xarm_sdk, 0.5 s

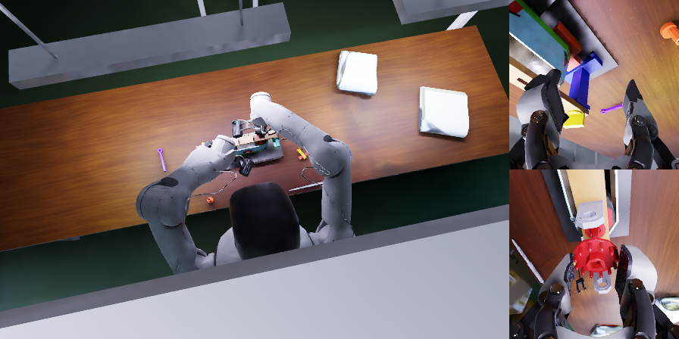R 511 -95 212, 1 -1 -100, 99 -11 1, 44. L 397 92 200, 7 5 -100, -82 58 -3, 61. Camera 63 16 1425, 23 -4 -97, -20 -98 -1
right.set_servo_cartesian([511.3, -95.3, 211.6, 179.4, 0.2, 83.7])
right.set_gripper_position(311)
left.set_servo_cartesian([397.1, 92.2, 200.2, -178.3, 4.6, -125.1])
left.set_gripper_position(426)

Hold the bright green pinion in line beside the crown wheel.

right.set_servo_cartesian([511.0, -95.2, 211.6, 179.4, 0.2, 83.7])
right.set_gripper_position(201)
left.set_servo_cartesian([307.7, 43.0, 156.7, -179.8, 18.2, -86.6])
left.set_gripper_position(458)
